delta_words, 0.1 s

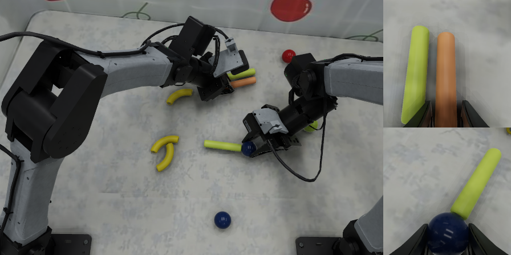R 131 645 241, -67 67 -30, -40 2 92, 34. L 87 662 413, 67 72 18, 27 -1 -96, 26. Camera 678, 0 91 41, 100 1 0

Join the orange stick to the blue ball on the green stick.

R right 0 tipaway 0 close 11 L right 8 up 1 away 1 tipaway 1 tipright 1 close 1
